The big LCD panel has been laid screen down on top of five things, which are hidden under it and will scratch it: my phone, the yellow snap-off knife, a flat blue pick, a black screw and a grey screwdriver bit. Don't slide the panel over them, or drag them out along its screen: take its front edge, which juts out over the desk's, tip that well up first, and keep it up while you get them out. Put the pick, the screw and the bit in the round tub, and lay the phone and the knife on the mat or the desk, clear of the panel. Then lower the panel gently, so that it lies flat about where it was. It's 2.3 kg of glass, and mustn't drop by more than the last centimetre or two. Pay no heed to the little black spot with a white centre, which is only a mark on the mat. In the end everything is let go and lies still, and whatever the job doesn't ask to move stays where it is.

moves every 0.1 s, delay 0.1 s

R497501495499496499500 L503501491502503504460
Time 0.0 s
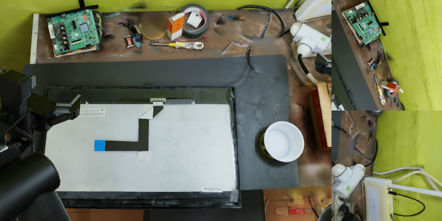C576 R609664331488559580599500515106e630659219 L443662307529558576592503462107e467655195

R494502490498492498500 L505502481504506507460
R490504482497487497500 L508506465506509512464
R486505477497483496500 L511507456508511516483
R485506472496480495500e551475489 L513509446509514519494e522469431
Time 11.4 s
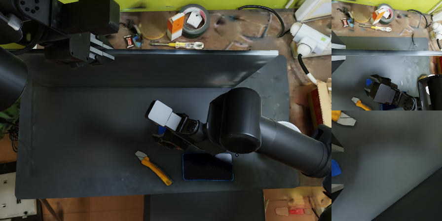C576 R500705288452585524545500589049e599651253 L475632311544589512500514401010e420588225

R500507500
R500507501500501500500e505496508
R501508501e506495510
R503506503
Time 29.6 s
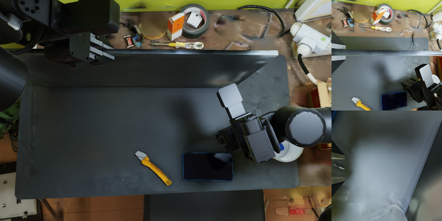C576 R547705284493598521594500533028e634632269 L475632311544589512500514401010e420588225

R498516496500513500500
R500516497499508499500
R500514497e496499503
R500511500e498495506
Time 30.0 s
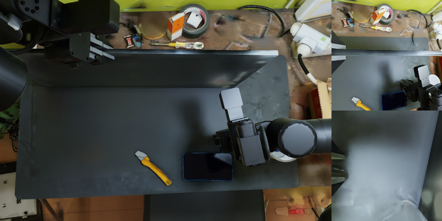C576 R546711283495598521598500522028e632636267 L475632311544589512500514401010e420588225

R502508501
R501505501
R501504501
R500503500501500500472
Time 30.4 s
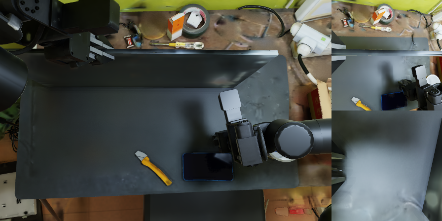C576 R547713283495598521598500522028e631635268 L475632311544589512500514401010e420588225

R501502500501500500472
R500501499500500500484e500496503
Re500496503
hold
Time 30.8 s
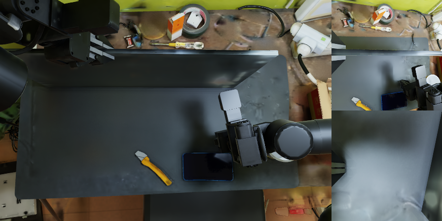C576 R546714283495597522598500522002e631635268 L475632311544589512500514401010e420588225

hold
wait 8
R501494499500498500498
R501486499501496501498
R502472501502492501498
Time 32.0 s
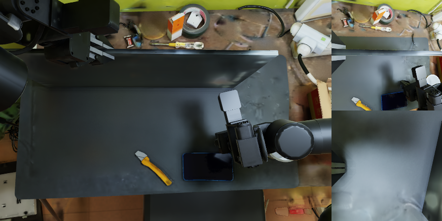C576 R546711282494597522597500525002e633632269 L475632311544589512500514401010e420588225

R504463502503489500498
R512458503503486500498
R520458501501484500498
R532466502499483498498
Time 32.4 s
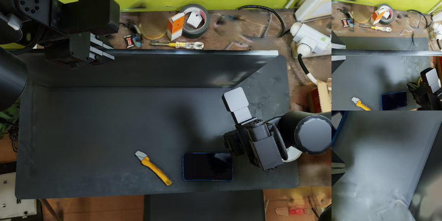C576 R551697281490597521590500544002e640623272 L475632311544589512500514401010e420588225

R541473501497482497498e532457503
R551484500495482495498e533460497
R558491499494482494498
R553500498494483494498
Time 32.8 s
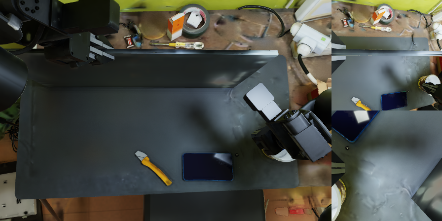C576 R568690279491599511576500564002e650611272 L475632311544589512500514401010e420588225

R546505500495485494498
R530522501496486495498
R517536502498486496498
R507540498497488496498
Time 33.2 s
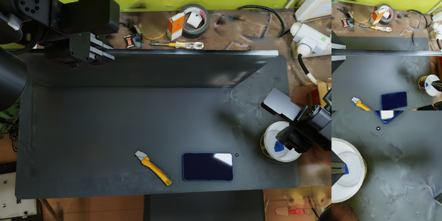C576 R584698279496600503557500582002e654607271 L475632311544589512500514401010e420588225

R502537497497490497498
R500528499499492498498e488519501
R501520498499495498498e492516499
R499509498
